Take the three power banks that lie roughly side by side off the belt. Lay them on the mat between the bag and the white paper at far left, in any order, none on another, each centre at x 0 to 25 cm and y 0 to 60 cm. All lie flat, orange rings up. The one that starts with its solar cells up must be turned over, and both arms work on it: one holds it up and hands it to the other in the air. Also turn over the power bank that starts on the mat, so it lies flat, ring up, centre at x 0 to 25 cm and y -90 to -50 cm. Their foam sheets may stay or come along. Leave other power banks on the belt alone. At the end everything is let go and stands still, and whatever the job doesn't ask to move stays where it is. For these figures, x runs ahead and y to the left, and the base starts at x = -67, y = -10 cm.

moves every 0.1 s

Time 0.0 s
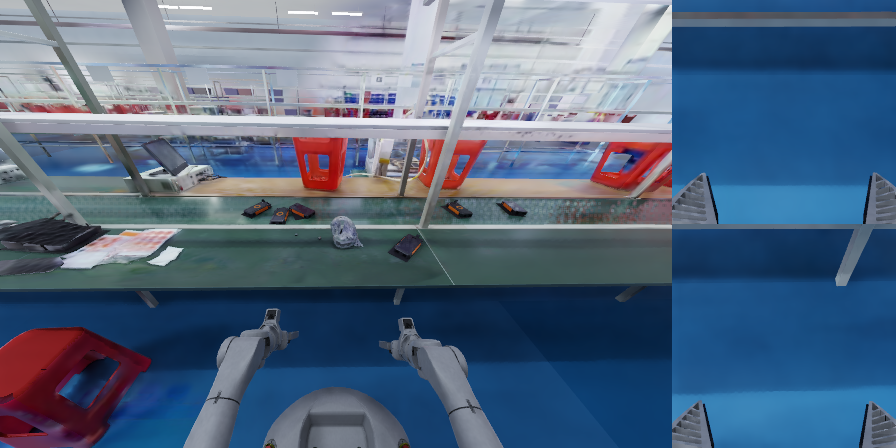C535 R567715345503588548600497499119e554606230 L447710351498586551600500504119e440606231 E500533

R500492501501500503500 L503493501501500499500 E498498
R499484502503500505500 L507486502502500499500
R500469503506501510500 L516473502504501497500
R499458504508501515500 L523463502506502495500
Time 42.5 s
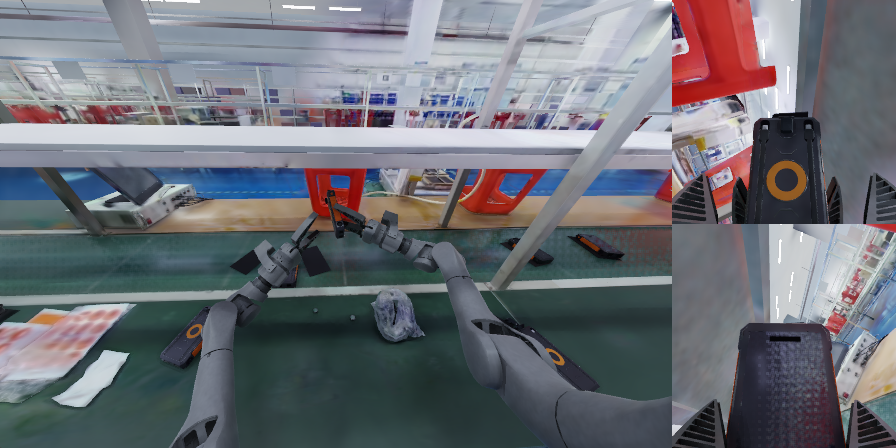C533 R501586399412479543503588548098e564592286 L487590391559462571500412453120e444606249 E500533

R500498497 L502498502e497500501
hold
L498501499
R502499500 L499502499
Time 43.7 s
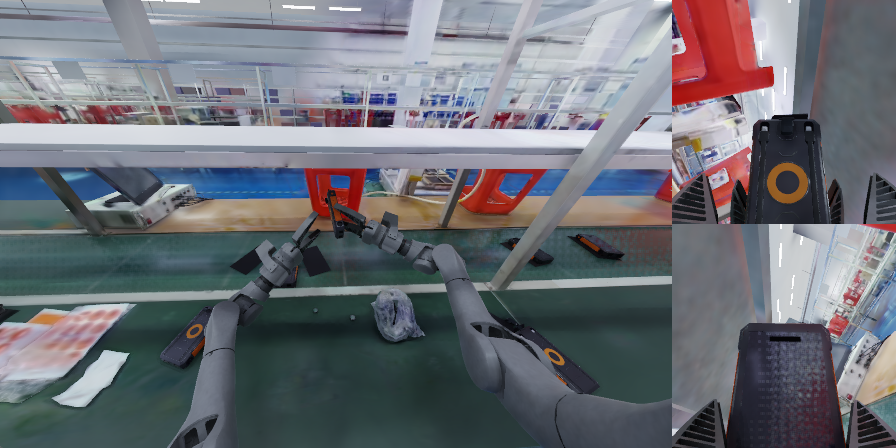C533 R501586398412478543501588547098e563592285 L487589391559461571499412453120e444605250 E500533

L506495508
L514490516500499499500
L519486521
L522484524e501497519
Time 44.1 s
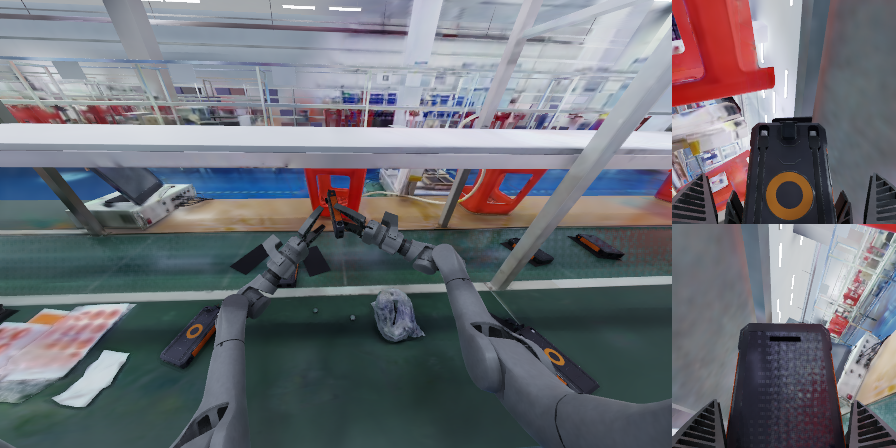C533 R501586398412478543501588547098e563592285 L491587396558461572498412453120e446605253 E500533

L522484525e497496521
L514489521
L510489516
L508492510
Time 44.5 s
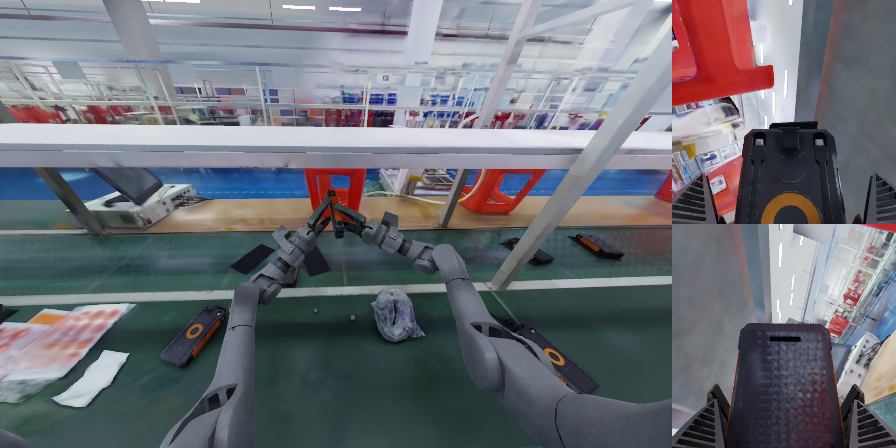C533 R501586398412478543501588547098e563592285 L498582404558461572498412453120e446604260 E500533

L507494507
L504497504e493499503
L503498502e493499501
L498501501500500501460
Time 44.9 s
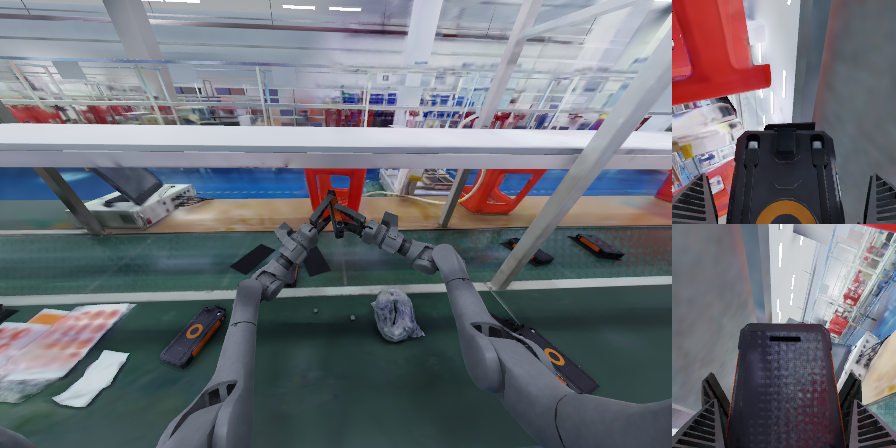C533 R501586398412478543501588547098e563592285 L499581406558460571498412452110e445603261 E500533

L499502500499500500460
L500500500500500500460
L501499500500500500460
L501499500500500500460
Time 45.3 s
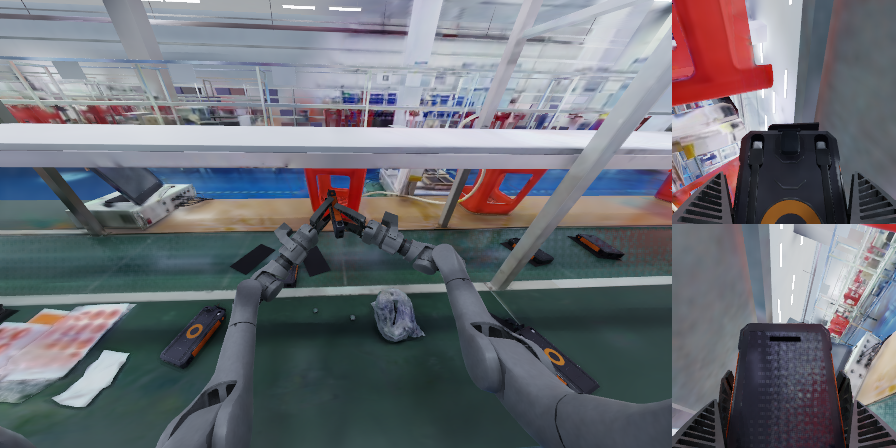C533 R501585398413478543501588547098e563592285 L499582406558461572499412453094e444603261 E500533

L500499500500500500460
R500500500500500500523
R500500500500500500523
R504501497500500500522
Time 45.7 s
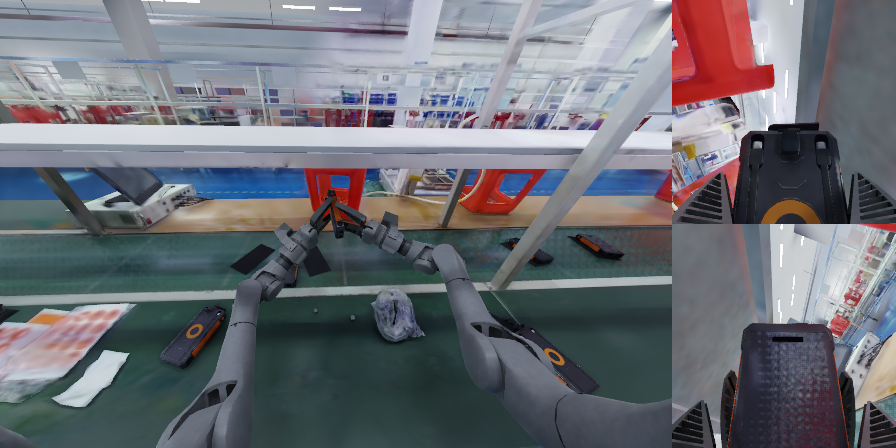C533 R501585398413478543501588547118e564592285 L499582406558461572499412453094e444603261 E500533

R509503495
R519507491 L501503494501502503490e486499498
R526509488 L501507489502503506490e479499497
R529511487 L499518479504505514490
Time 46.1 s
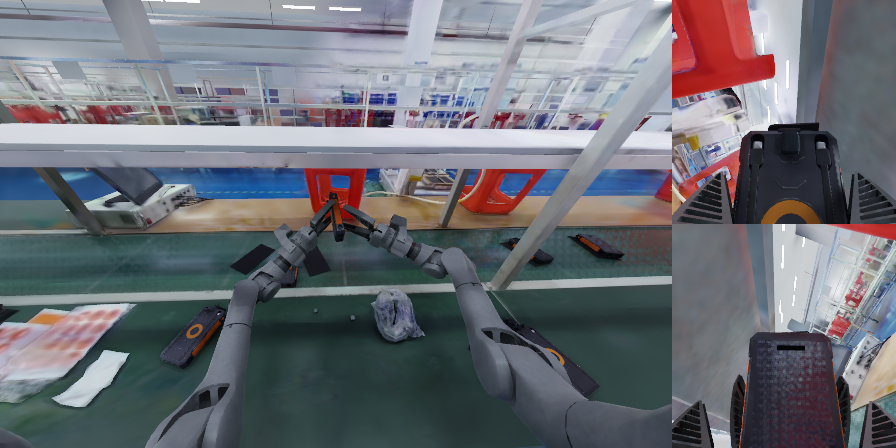C533 R509587395413477543501588548119e568593283 L500584403563464569503413452094e438603260 E500533

R529511488 L499523470506507520490
R523510492 L500531461507510527490
R516509495e517500495 L501536455508513530490
R508506498e513500496 L498537451509513531490
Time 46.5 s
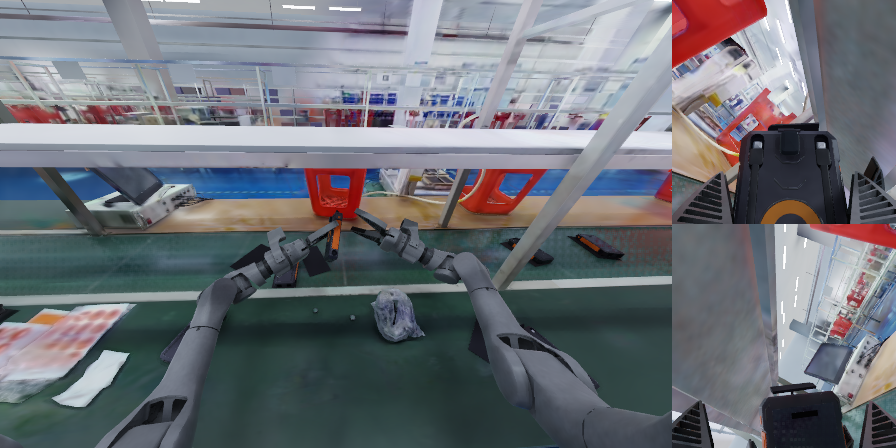C533 R517588392413476543500588548119e573594281 L501594389580481557523422442094e424600257 E500533

R503507500 L497537449508513531490
R499504499 L496535445508513531490
R498503499 L494534444508513531490
R498503499 L493534441508513531490
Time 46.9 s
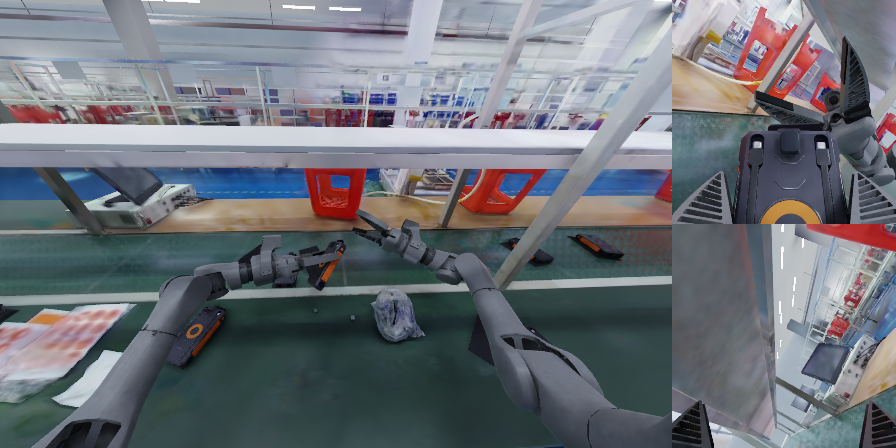C533 R518589392413477543501588547119e575594280 L499608369590512542541444428094e406592251 E500533

R498503499 L492534439508514531490
R499502500 L492535438508514532490
L492535438508514532490
L491535441508513531490
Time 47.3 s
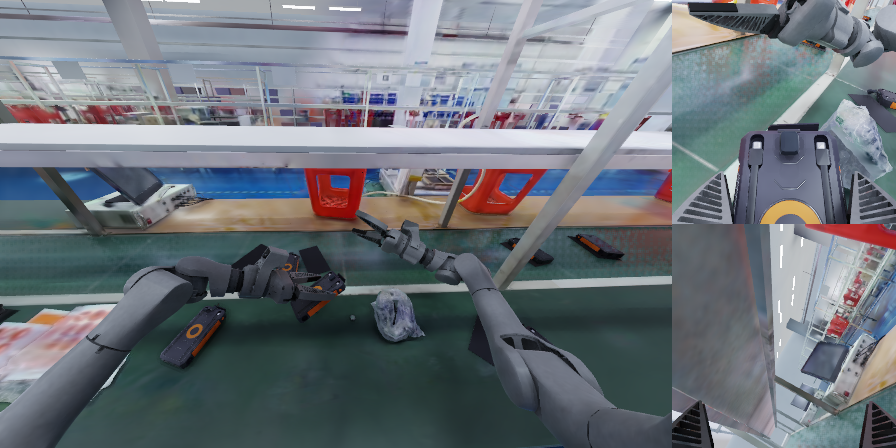C533 R518590392413478543501588547119e575594280 L495623343581551529545477414094e391578243 E500533

Re506500498 L491535442507512530490
Re506500498 L493537452505510525490
R503500501 L494539460504509520490
L494539477503505512490
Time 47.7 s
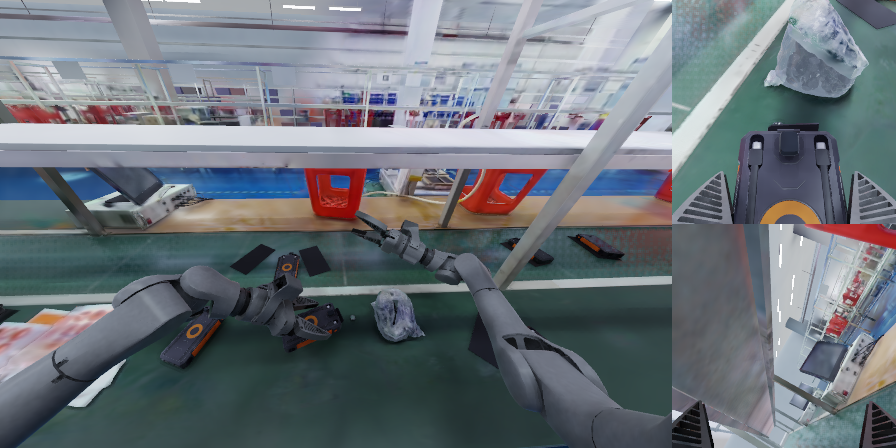C533 R518590392412478543501588547119e576594280 L492638326565572524537497407094e385569242 E500533

L497539487502503506490e501501495
L499532496
L500525499
L500516501
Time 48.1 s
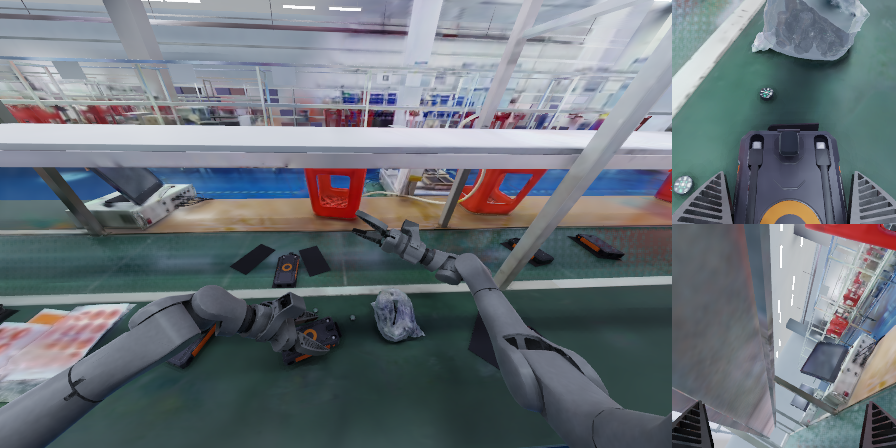C533 R518590392413478543501588547119e576594280 L492650324562575523536499407094e386570241 E500533

L500509501
L501503501500500500527
L500501501500500500527
L500500502501500500525
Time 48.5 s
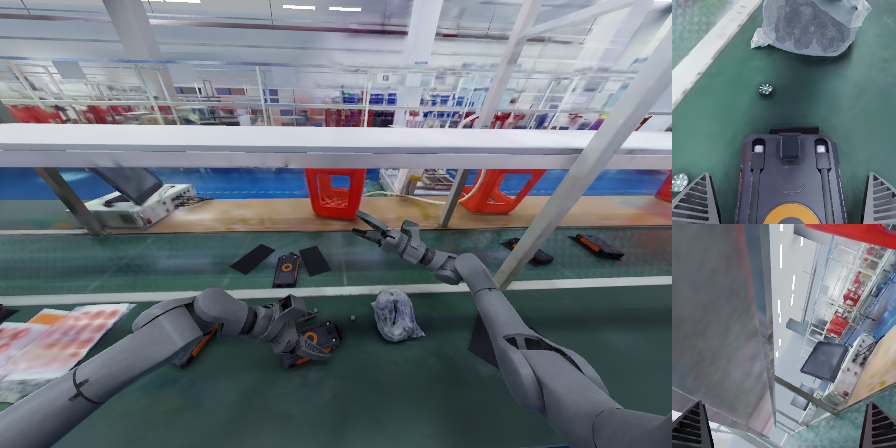C533 R518590392413478543501588547119e577594280 L492651324563574523535499406117e386570241 E500533

L499501501501500500505
hold
L499500502
L499500502
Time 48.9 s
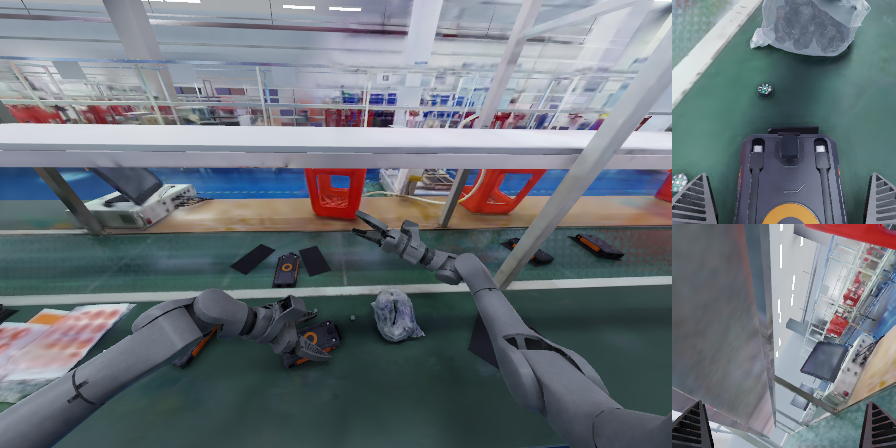C533 R518590392413478543501588547119e577594280 L492651324563574524535500406119e386570240 E500533

hold
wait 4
L498493499
L497486499
L495474496499499500500
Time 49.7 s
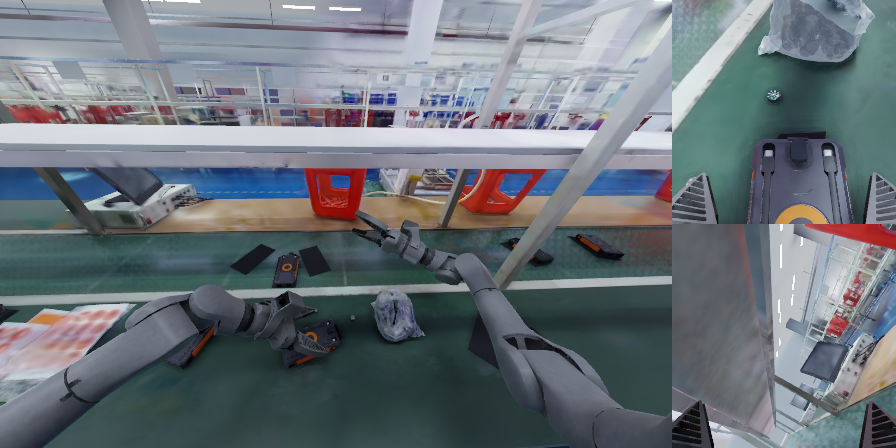C533 R518590392413478543501588547119e577594280 L491648325562574525536502407119e385569240 E500533

L493465495499498499500
L489465504500493498500
L485469513501488496500
L481481529503480493500
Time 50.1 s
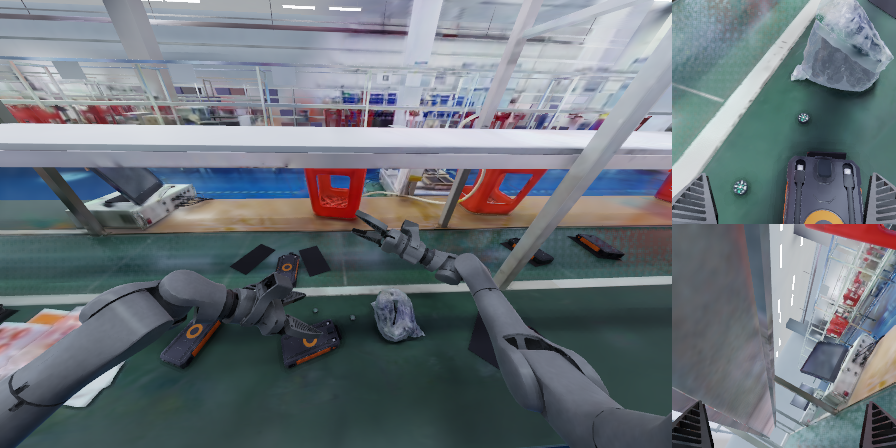C533 R518590392413478543501588547119e577594280 L484632332561571536549503413119e386570233 E500533

L479492540505474491500
L477498547505471490500
L474499550505469491500
L471499550504468493500
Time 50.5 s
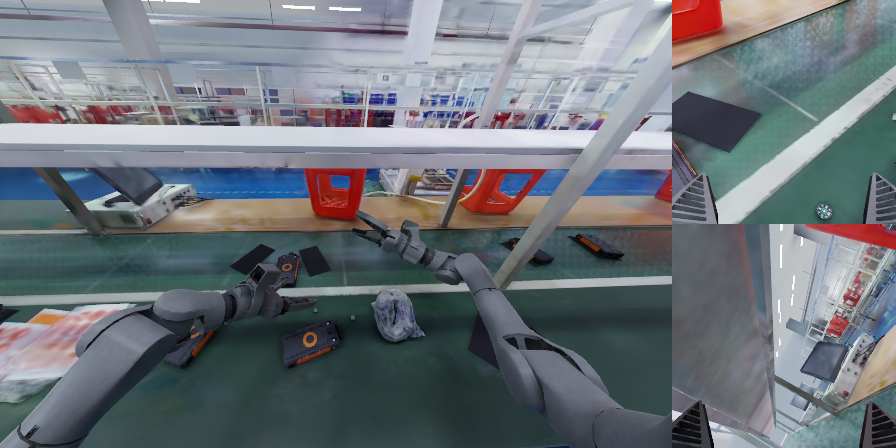C533 R518590392413478543501588547119e577594280 L473631352546560565580503440119e400584223 E500533

L469496550504468494500
L467493549503468496500
L466492548502468497500
L471499546501472497500
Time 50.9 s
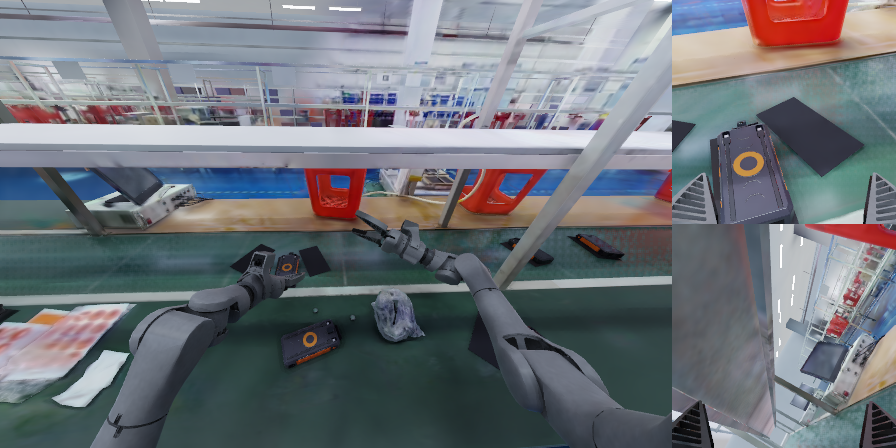C533 R518590392413478543501588547119e577594280 L459630370518556581597503477119e419599226 E500533

L477508542501476497500
L486518534501484498500
L494522528501490498500
L498521518500496499500
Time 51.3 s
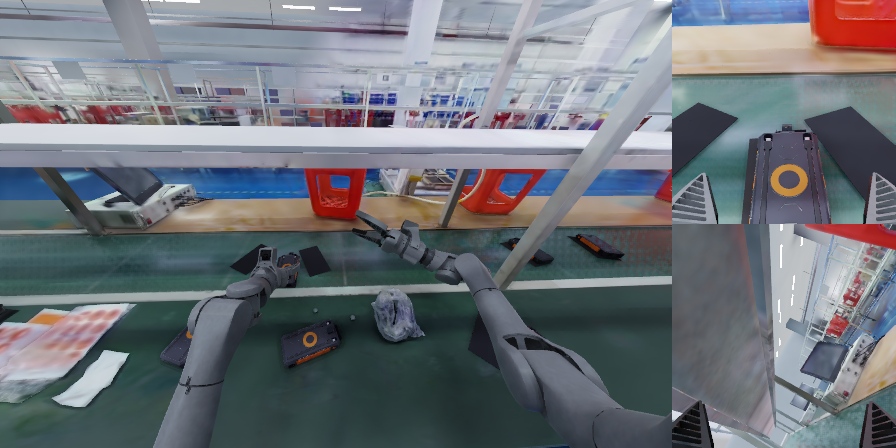C533 R518590392413478543501588547119e577594280 L450637384497555583600501503119e434604235 E500533

L502516511
L503508506
L503502502
L504498501
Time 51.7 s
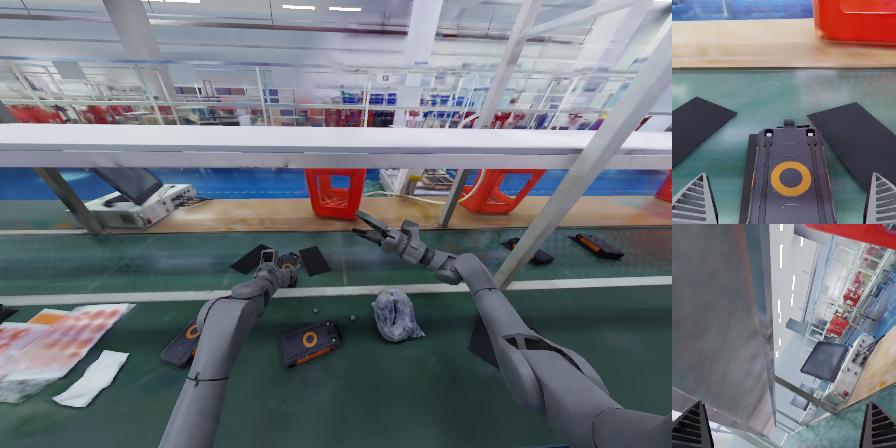C533 R518590392413478543501588547119e577594280 L450641386497556583600501504119e435605236 E500533

L504498501
L504498501
L504498501
L503499501
L502499500
hold
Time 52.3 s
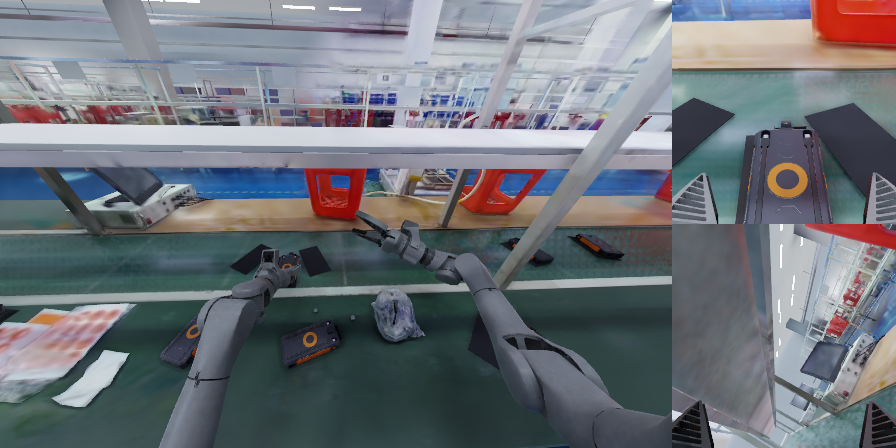C533 R518590392413478543501588547119e577594280 L451641386497555583600500503119e435605237 E500533

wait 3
L500504503497499499500
L499507507494499499500
L498514515491499500500
L497519522491499500500
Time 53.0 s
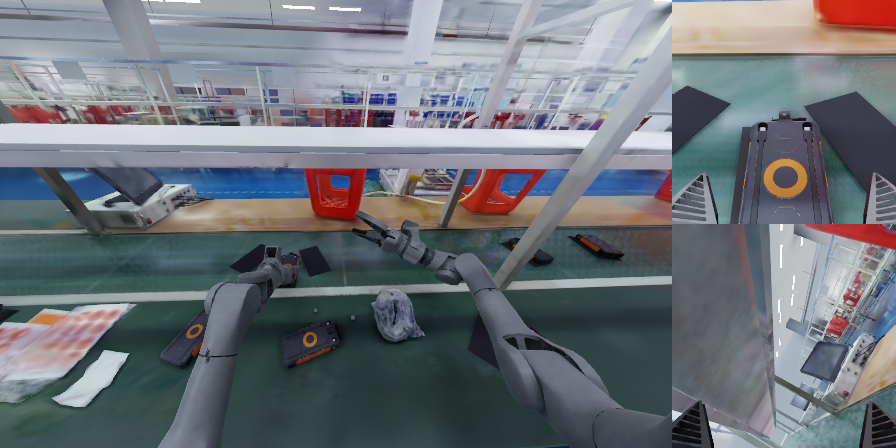C533 R518590392413478543501588547119e577594280 L451645390497563578600500503119e436605246 E500533

L497520526493499499500
L497521526495499499500
L498517521497500499500
L499511518
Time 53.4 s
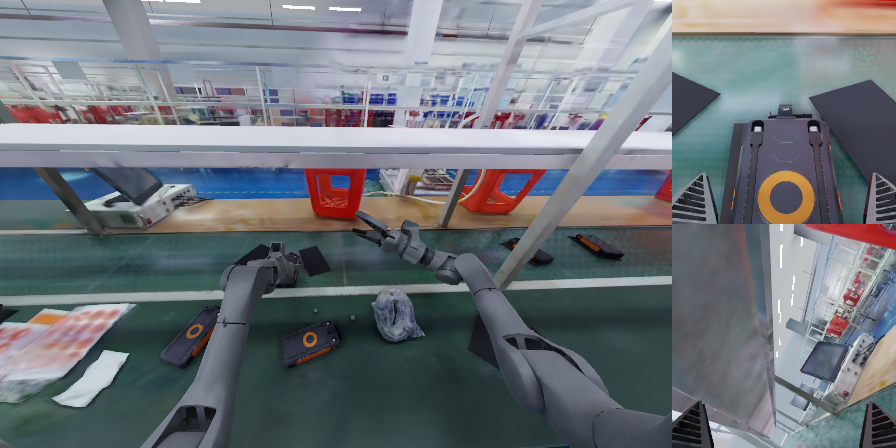C533 R518590392413478543501588547119e577594280 L451653398497568574600500504119e437603257 E500533

L498506512
L499504507
L499502504
L499501502
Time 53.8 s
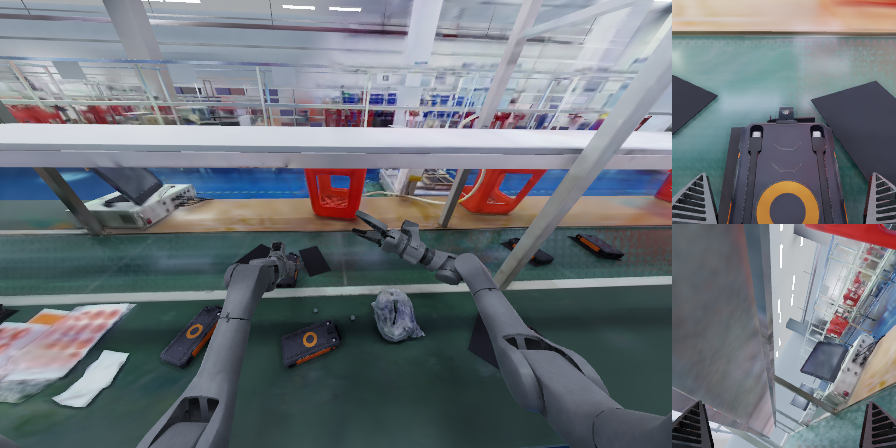C533 R518590392413478543501588547119e577594280 L450655401497568574600500504119e436603259 E500533

L499499501500500500460
L499499500500500500460
L499498500500500500460
L500498500500500500460
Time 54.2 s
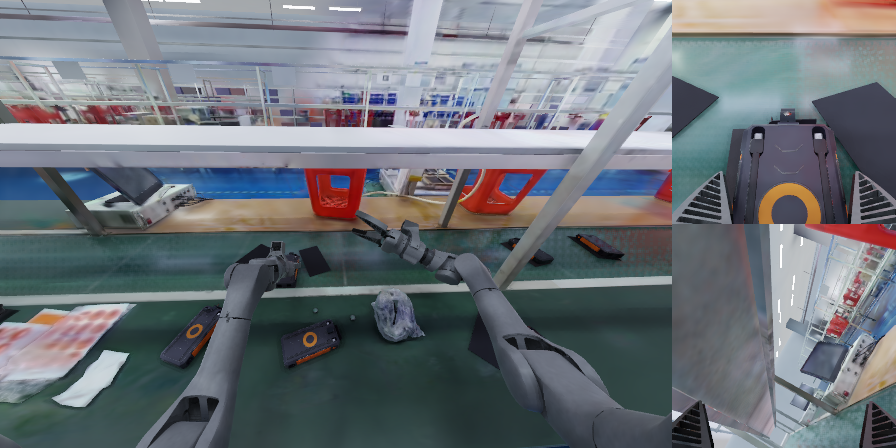C533 R518590392413478543501588547119e577594280 L450655401497568574600500504095e436603260 E500533

L500498500500500500460
L500498500500500500460
L500498500
L500498500
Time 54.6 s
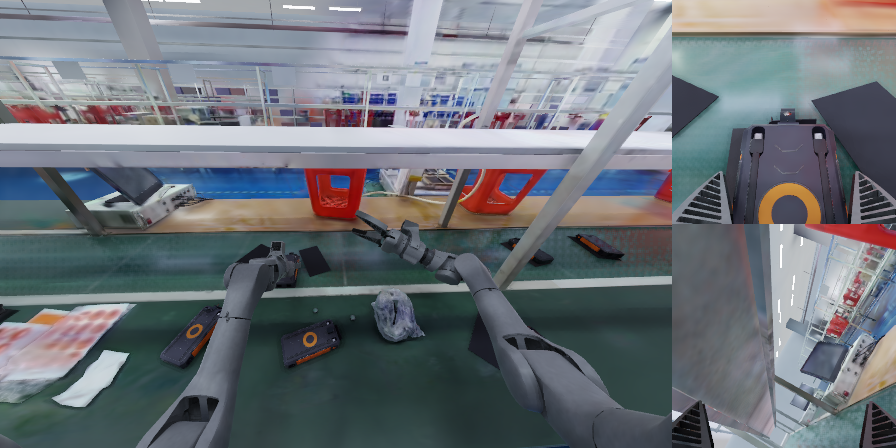C533 R518590392413478543501588547119e577594280 L450655401497568574600500504095e436603260 E500533

hold
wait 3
L500495500
L500491500
L498479500501500500490
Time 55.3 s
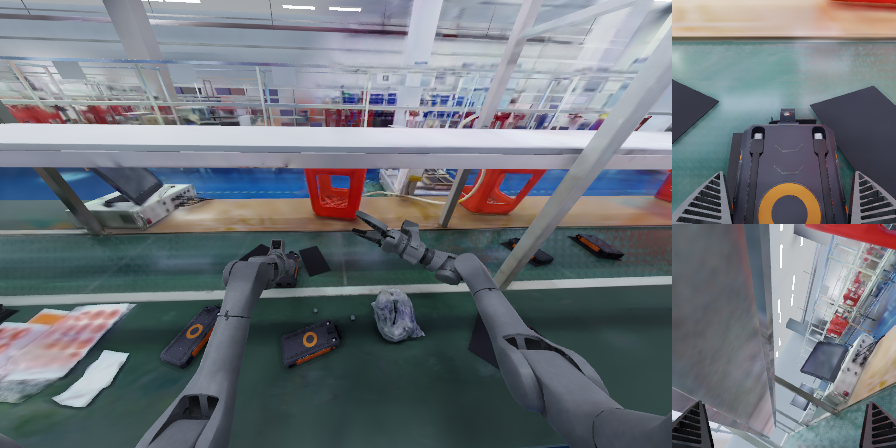C533 R518590392413478543501588547119e577594280 L450652401497568574600500503094e436603259 E500533

L497469498502500500490
L490463490507501500460
L485463482510503500460
L480478464510507501460
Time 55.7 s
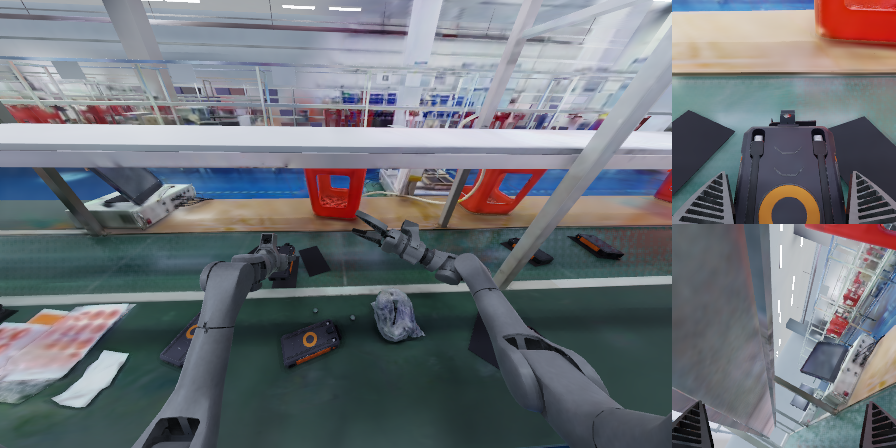C533 R518590392413478543501588547119e577594280 L447639398499561579600499501092e433603254 E500533

L479488452509510501460
L482499437503514502490
L488503429497517503490
L492503426494519503490
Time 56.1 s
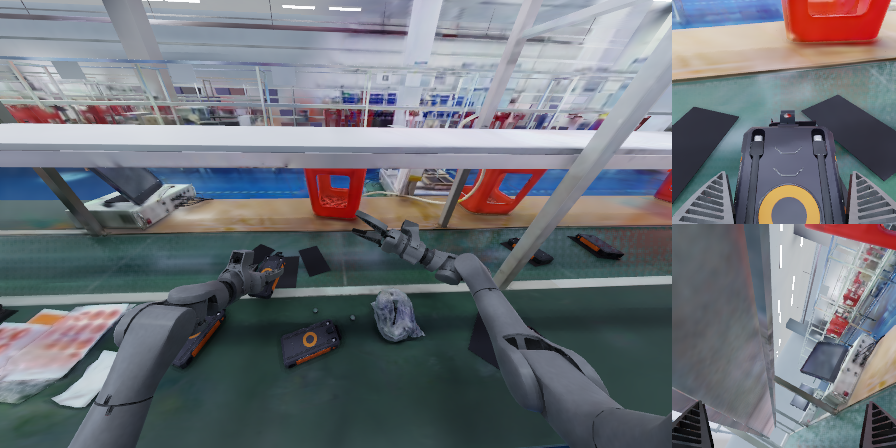C533 R518590392413478543501588547119e577594280 L440634373516557581598500480091e413595225 E500533

L494502426493520503490e452451443
L495504426493520503490e459446447
L495506426493520503490
L497514437493517503490
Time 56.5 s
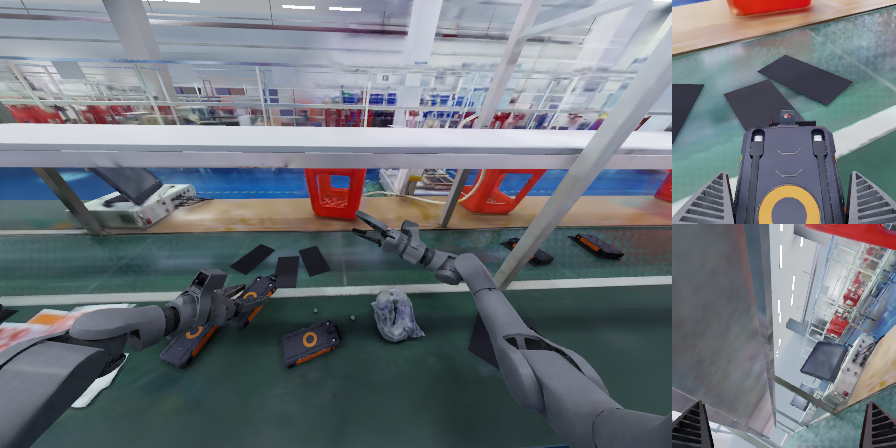C533 R518590392413478543501588547119e577594280 L437634346534564569589501455091e399576205 E500533

L499521447494513502490
L498529466496508501490
L497536479498505501490
L499533490
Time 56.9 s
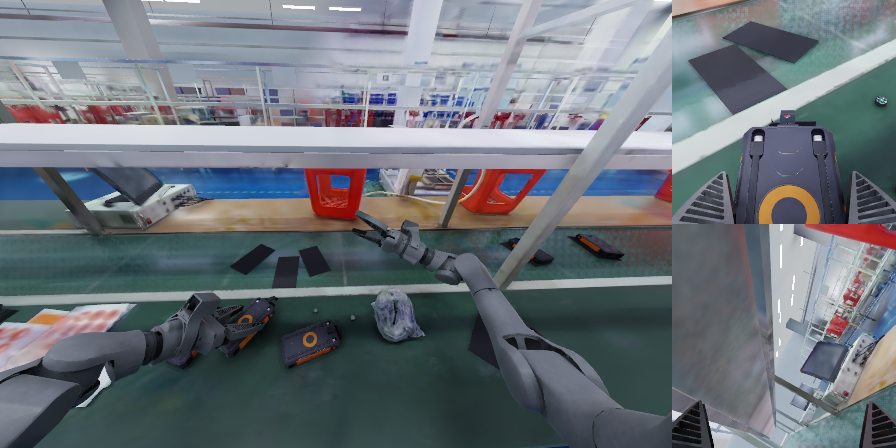C533 R518590392413478543501588547119e577594280 L437643335540567562584500446091e396568199 E500533

L499527495
L498517499
L497510501
L498503501501500500530
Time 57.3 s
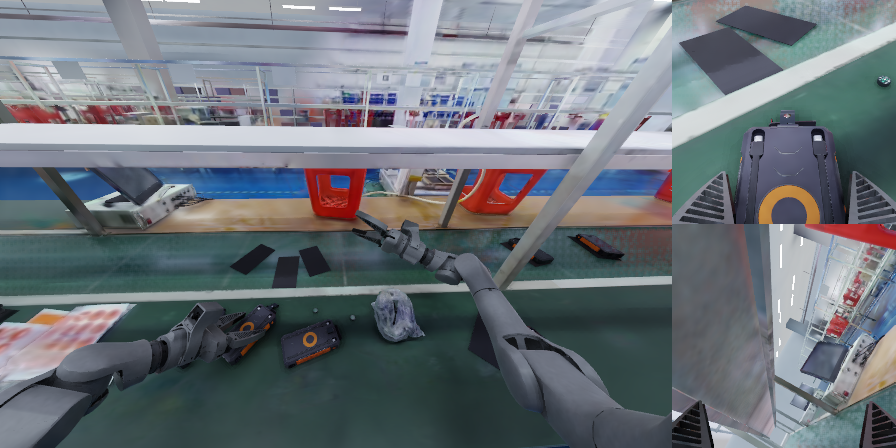C533 R518590392413478543501588547119e577594280 L437651333541568561584499445091e397569199 E500533

L499500500500500500530
L499501500500500500528
L498501499500499501506
L498501499
